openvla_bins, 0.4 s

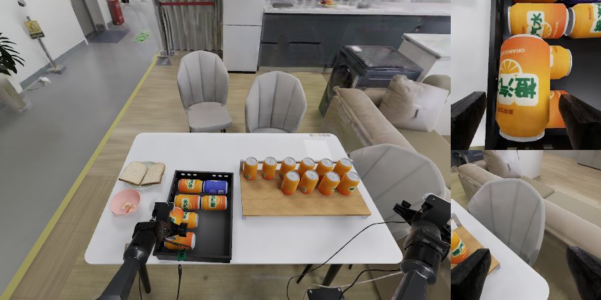R 617 201 660, 67 -11 73, 68 50 -54, 83. L -207 291 800, 3 28 96, 100 7 -5, 83. Camera 895, 1 -70 -71

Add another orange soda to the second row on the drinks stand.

128 128 128 128 128 128 253 127 136 138 116 127 129 254
